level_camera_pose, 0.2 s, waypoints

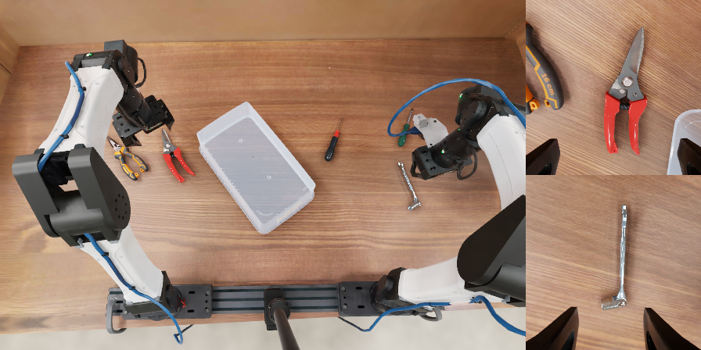R 381 677 230, -1 100 -2, 96 1 28, 42. L -270 678 324, 0 100 -2, 84 1 55, 77. Camera 788, 0 95 31, 100 0 0
R595669307499600498596501528042 L433670331500600498584501555077

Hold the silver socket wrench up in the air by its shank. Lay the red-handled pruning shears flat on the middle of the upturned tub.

R596672308499600498596501527042 L434672329500600499583500555078
